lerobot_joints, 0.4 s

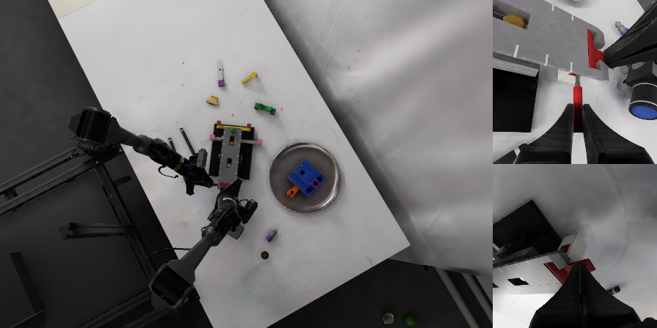R joints 24 103 -60 30 42 65, 309 -82 87, 12 40 -91, -86 -42 -30, 0. L joints -41 107 -38 32 -29 -56, 272 -20 56, 40 -67 -62, -50 -73 47, 9. Camera 310 -223 1442, 8 14 -99, 88 -48 0
{"right_j1.pos": 24.4, "right_j2.pos": 102.7, "right_j3.pos": -60.2, "right_j4.pos": 29.6, "right_j5.pos": 41.5, "right_j6.pos": 64.7, "right_grip.pos": 0, "left_j1.pos": -41.4, "left_j2.pos": 106.9, "left_j3.pos": -37.5, "left_j4.pos": 31.5, "left_j5.pos": -29.2, "left_j6.pos": -55.5, "left_grip.pos": 9}

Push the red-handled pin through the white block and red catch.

{"right_j1.pos": 24.3, "right_j2.pos": 103.0, "right_j3.pos": -60.2, "right_j4.pos": 29.5, "right_j5.pos": 41.7, "right_j6.pos": 65.0, "right_grip.pos": 0, "left_j1.pos": -41.1, "left_j2.pos": 108.3, "left_j3.pos": -40.4, "left_j4.pos": 33.4, "left_j5.pos": -27.8, "left_j6.pos": -57.5, "left_grip.pos": 0}
